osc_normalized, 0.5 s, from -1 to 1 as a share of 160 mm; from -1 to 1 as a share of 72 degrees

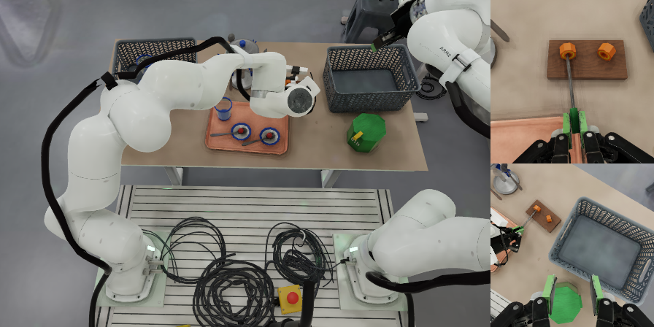R 517 -368 345, 39 22 -90, 50 -87 0, 40. L 529 -134 45, 58 -4 -81, -5 -100 1, 9. Camera -226 25 1047, 45 0 -89, 1 -100 1

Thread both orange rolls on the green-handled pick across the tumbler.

[0.000, 0.000, 0.000, 0.000, 0.000, 0.000, 0.01, 0.115, -0.004, -0.019, 0.000, 0.000, 0.000, 1.00]
